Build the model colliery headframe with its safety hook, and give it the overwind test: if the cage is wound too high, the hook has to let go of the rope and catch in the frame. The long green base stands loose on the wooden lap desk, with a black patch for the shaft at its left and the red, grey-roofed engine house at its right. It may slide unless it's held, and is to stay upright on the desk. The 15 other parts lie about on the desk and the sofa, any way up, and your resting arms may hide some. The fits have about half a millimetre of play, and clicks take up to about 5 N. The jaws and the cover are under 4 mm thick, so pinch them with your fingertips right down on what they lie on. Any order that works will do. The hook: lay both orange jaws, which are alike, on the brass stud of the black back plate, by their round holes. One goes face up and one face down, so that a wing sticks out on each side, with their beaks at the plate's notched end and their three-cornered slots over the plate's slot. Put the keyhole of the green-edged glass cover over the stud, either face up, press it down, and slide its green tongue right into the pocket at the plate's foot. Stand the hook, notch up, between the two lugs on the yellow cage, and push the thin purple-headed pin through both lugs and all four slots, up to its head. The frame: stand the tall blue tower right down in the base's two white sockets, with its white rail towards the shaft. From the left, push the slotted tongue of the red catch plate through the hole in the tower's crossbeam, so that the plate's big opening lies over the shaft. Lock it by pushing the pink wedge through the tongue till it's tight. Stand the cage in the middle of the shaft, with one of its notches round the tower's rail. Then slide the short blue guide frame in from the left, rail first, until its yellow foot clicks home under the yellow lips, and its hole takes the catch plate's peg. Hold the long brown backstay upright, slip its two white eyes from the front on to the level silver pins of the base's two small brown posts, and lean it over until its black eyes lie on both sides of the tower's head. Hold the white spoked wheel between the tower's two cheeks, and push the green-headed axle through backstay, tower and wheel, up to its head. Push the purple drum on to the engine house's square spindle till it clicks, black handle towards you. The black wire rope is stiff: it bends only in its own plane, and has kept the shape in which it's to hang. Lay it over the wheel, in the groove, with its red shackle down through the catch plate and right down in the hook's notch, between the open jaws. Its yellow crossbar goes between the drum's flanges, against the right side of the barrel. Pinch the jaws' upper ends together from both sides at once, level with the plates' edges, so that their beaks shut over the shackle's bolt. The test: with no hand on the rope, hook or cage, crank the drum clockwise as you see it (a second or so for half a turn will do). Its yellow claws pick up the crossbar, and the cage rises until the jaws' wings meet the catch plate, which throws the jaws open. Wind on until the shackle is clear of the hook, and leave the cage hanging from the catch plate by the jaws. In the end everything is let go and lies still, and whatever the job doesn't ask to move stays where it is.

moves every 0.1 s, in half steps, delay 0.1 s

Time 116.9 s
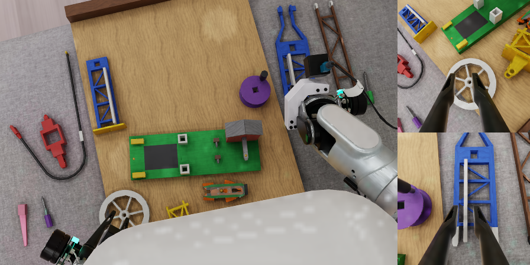C579 R543685308492579561599501512017e570635247 L466674251521567571585523453018e430627189

L486484514510500489500
L483482516510500487500
L483482516510500487500
L486488512507500491500
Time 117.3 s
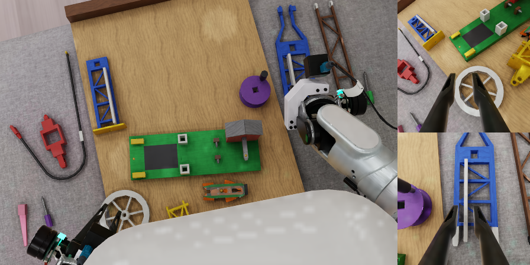C579 R543685308492579561599501512017e570635247 L463670253526560576587519455018e428625189

L486488510507500491500
L484484514510500489500
Re495508491 L482482515510500487500
Re495510491 L482482515510502487500
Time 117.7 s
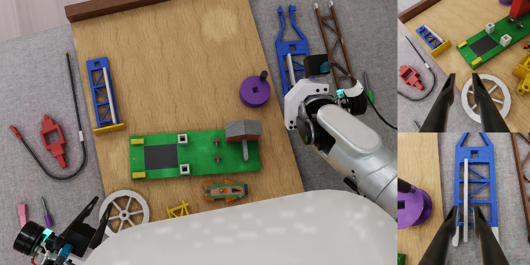C579 R543684308492579561599501512017e570635247 L460667256531552580588515456018e427623190

L486488510507502491500
L488488512507500493500
L488486514507500491500
L486484514507500491500
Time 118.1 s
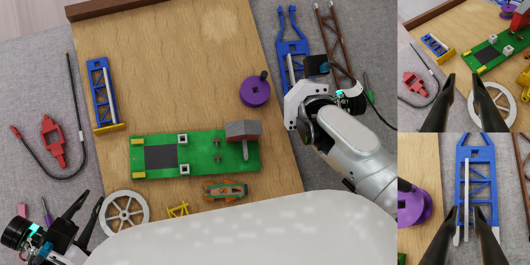C579 R543685308491579561599501512017e570636246 L457664259536545582589510456018e426622190

L488486512507500491500
L488488510507500493500
L491488509507500493500
L493490507505500495500
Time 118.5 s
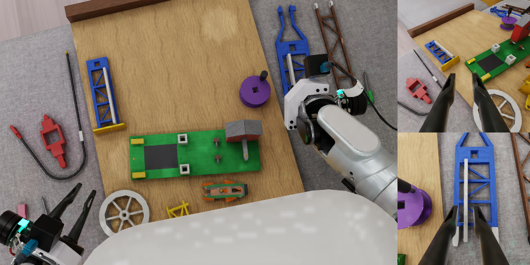C579 R543685308492579561599501512017e570636246 L455661261538538584589507456018e426622191

L493492507503500494500
L493492507505500495500
L493492507505500497500
L493492507505500497500
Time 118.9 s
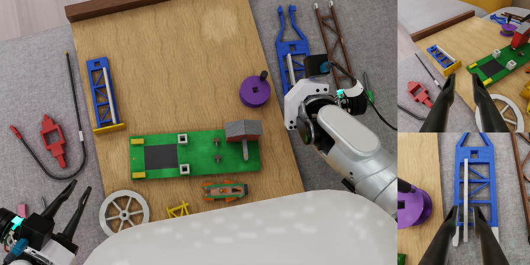C579 R543685308492579561599501512017e570636246 L454660262540534585590505456018e426622191

Re495508491 L493492507505500495500
Re495508491 L495494505
L495494505503500496500
L495494505
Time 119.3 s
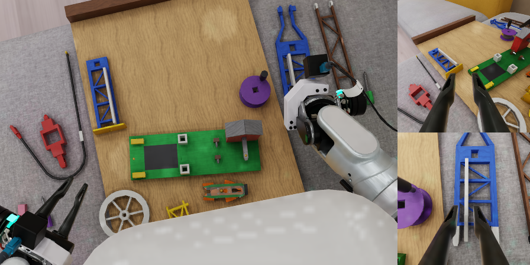C579 R543685308491579561599501512017e569637245 L453659263541531586590503456018e426622191

L495496505503500496500
L497496504
L497496504502500498500
L497494504502500498500
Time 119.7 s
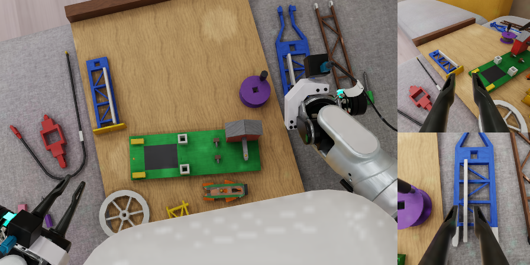C579 R543685308492579561599501512017e569637245 L452658264542529586590502456018e426622191

L495494505503500496500
L495496503
L497496504502498498500
L497496504504500499500
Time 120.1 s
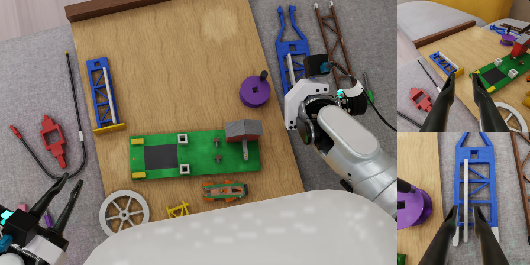C579 R543685308492579561599501512017e569637245 L451657264542528586590501456018e426622192

L497496504
L495496503502500498500
Re495508493 L497494504
Re495508493 L497496504
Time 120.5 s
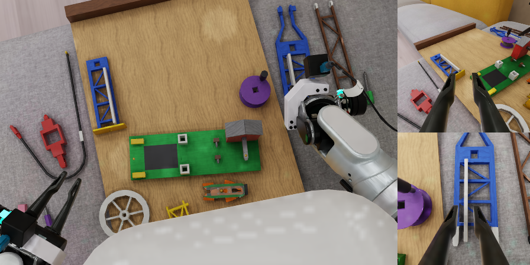C579 R543685308492579561599501512017e569637245 L451657265543526587590501456018e426623192

hold
hold
hold
hold
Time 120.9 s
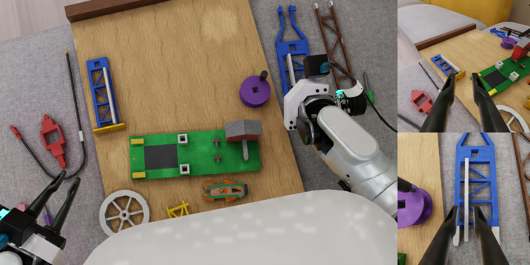C579 R543685308491579561599501512017e568638244 L451656265543525587590501456018e426623192

hold
hold
hold
R500502500
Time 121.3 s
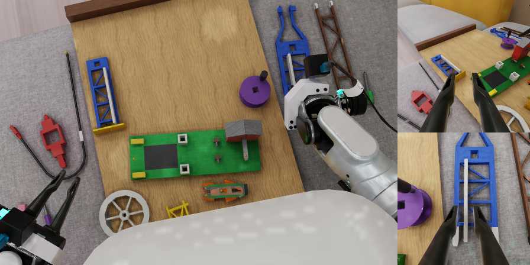C579 R543685308492579561599501512017e568638244 L451656265543525587590501456018e426623192

R500504502500502502500
R500506502
R500504502
R500504502
